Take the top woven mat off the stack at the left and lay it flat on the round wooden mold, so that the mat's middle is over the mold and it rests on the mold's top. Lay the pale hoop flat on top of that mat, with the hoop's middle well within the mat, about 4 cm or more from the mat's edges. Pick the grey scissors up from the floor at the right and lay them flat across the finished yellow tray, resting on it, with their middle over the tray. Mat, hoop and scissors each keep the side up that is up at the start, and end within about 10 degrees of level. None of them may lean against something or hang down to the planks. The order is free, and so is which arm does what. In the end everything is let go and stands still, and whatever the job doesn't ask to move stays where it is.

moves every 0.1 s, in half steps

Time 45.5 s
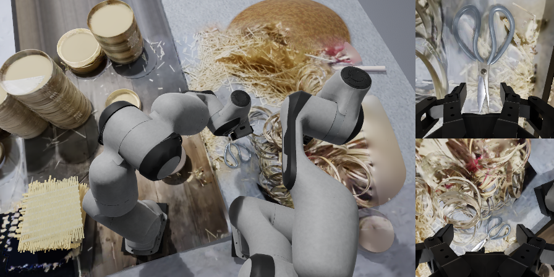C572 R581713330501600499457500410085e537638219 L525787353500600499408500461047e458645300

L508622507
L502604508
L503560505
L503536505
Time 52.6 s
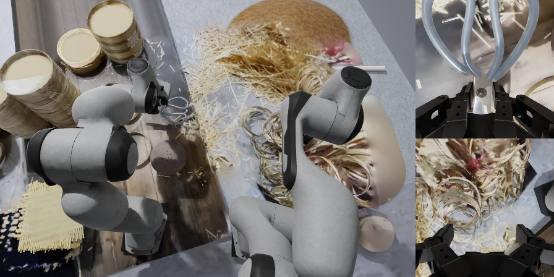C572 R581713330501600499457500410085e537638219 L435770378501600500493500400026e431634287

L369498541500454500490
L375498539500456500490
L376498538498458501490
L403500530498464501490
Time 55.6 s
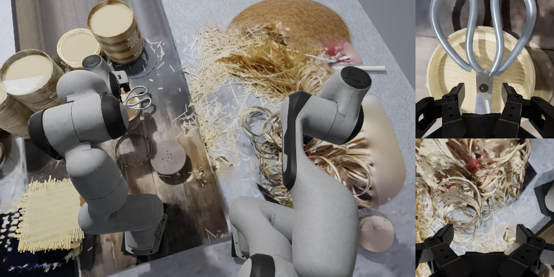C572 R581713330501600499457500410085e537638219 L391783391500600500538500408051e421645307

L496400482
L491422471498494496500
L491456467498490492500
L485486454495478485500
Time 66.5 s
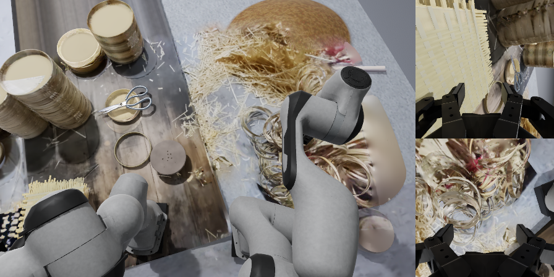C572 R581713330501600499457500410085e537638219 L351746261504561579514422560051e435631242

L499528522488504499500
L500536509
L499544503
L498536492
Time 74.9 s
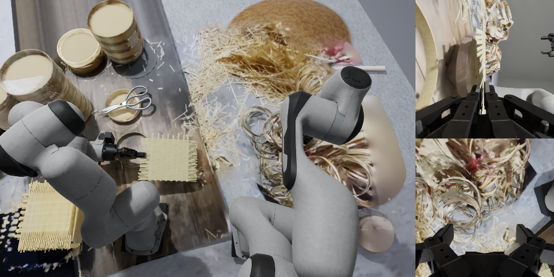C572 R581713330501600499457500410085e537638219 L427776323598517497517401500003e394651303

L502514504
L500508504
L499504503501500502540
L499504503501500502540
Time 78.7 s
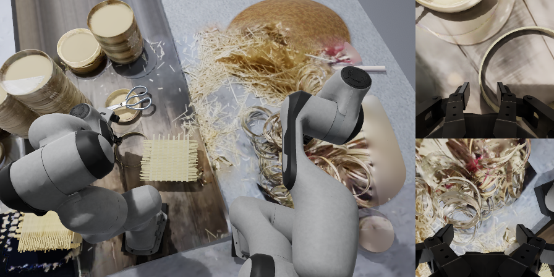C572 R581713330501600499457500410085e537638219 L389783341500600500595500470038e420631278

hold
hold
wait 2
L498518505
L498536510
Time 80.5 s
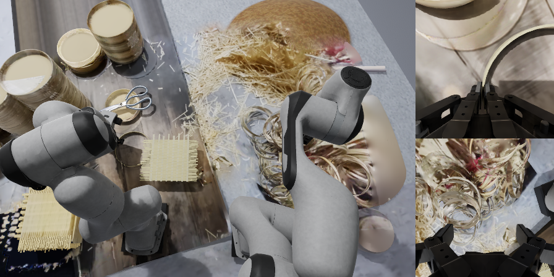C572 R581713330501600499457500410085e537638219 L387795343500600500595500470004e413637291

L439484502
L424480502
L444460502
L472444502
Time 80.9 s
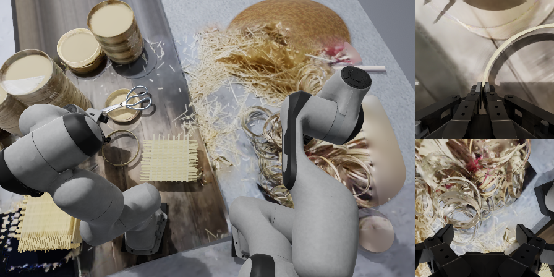C572 R581713330501600499457500410085e537638219 L375789343500600500595500470004e412636287

L498422501
L499416498
L498440496
L501464497
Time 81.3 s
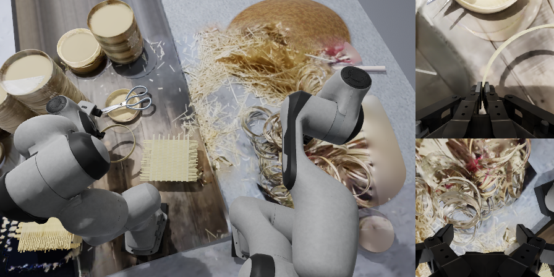C572 R581713330501600499457500410085e537638219 L374774344500600500595500470004e419631275

L501492497
hold
hold
hold
hold
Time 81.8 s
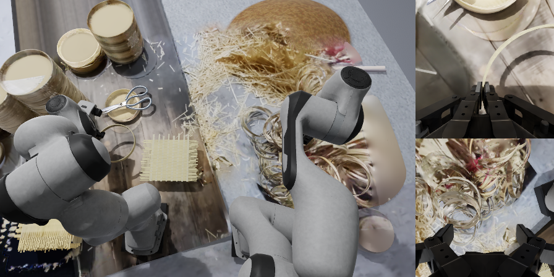C572 R581713330501600499457500410085e537638219 L375774343500600500595500470004e420630274

L518496500500508500496
L536494505500516500496
L581484513500536500496
L610478517500552500496
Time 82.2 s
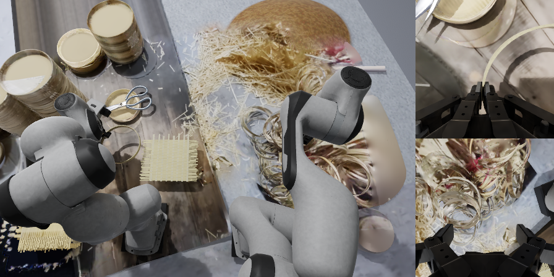C572 R581713330501600499457500410085e537638219 L385772345500600499587500451004e424630271

L631476516499560498496
L630478514501560497496
L629486511501560497496
L632490505502560499496
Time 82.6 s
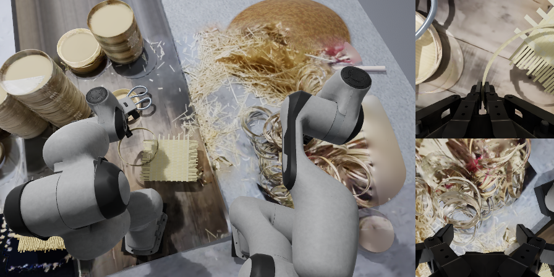C572 R581713330501600499457500410085e537638219 L412768348500600500557500418004e431629262

L633500496500558500496
L633504491499558498496
L624510486499556498496
L619510486501552497496
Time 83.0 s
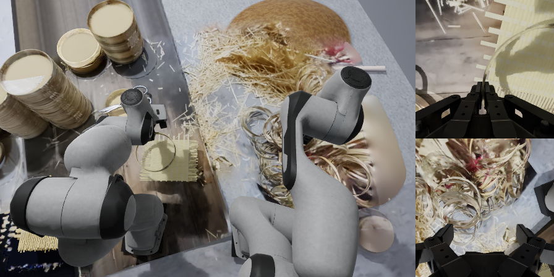C572 R581713330501600499457500410085e537638219 L439769346500600499517499402004e434629259

L590508489502540499496
L567508493501530497496
L539512497499520498496
L529518500499512498496
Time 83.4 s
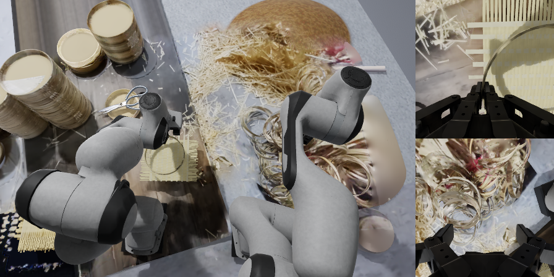C572 R581713330501600499457500410085e537638219 L451771344500600499497499400004e435629261

L516532501
L506544504
L501542502
L499532503
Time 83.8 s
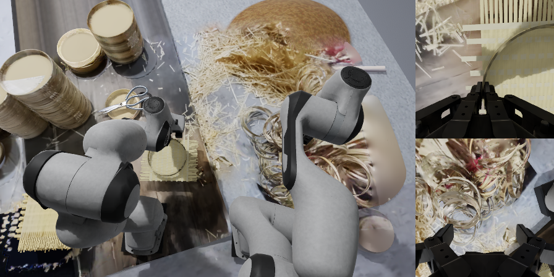C572 R581713330501600499457500410085e537638219 L453778344500600499496499400004e435630270

L502512504
L501504502
L501500502500500500535
L501500502500500500535
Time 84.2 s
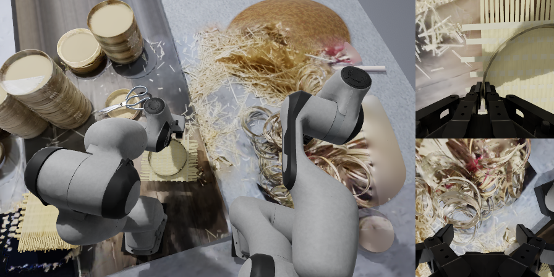C572 R581713330501600499457500410085e537638219 L453779344500600499496499400010e435630271

L501500502500500500532
L501500502500500500523
L501500502500500500515
L500500500500500500505
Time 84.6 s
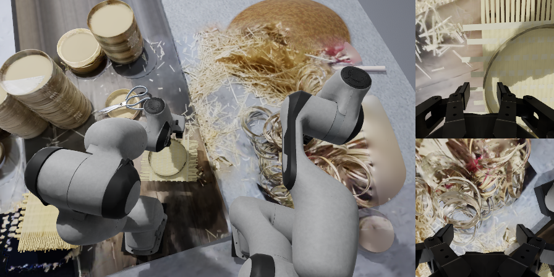C572 R581713330501600499457500410085e537638219 L453779344500600499496499400038e435630271

hold
hold
L500484500
L500466500
L497424504
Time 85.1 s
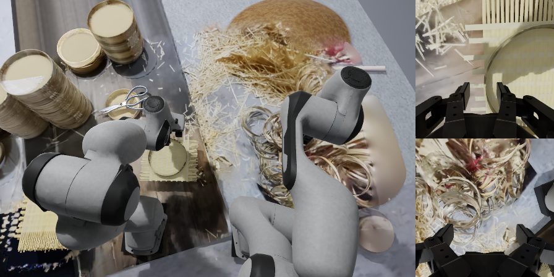C572 R581713330501600499457500410085e537638219 L452775344500600500496500400038e435629266

L495396504
L476390524500500500540
L458402542499500498540
L447430551499500498540
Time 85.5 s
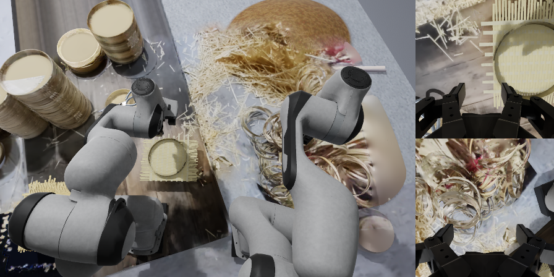C572 R581713330501600499457500410085e537638219 L446754351500600500497500400054e434629250

L451444547497502499535
L471464529498502501526
L484476518500500500517
L493492508500500500508
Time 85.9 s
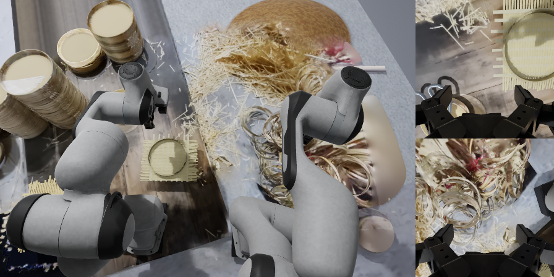C572 R581713330501600499457500410085e537638219 L440747356500600500497500400085e434629251

hold
hold
hold
hold
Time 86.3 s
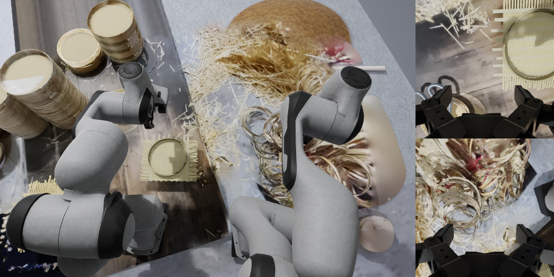C572 R581713330501600499457500410085e537638219 L440747357500600499496499400085e434629251

hold
hold
hold
hold
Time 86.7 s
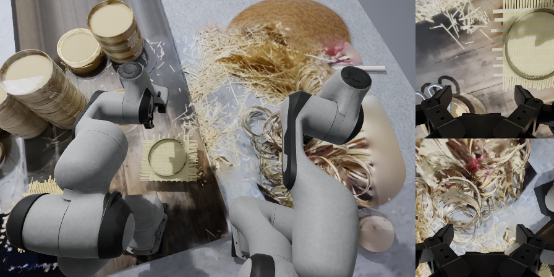C572 R581713330501600499457500410085e537638219 L440747357500600499496499400085e434629251

hold
hold
hold
hold
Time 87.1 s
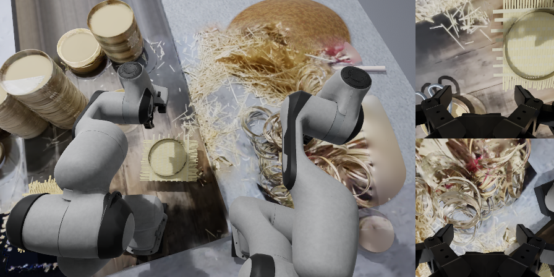C572 R581713330501600499457500410085e537638219 L440747357500600499496499400085e434629251

hold
hold
hold
hold
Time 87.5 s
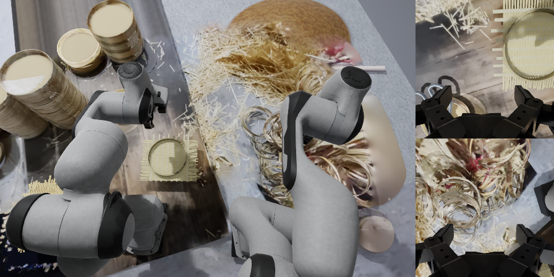C572 R581713330501600499457500410085e537638219 L440747357500600499496499400085e434629251

done
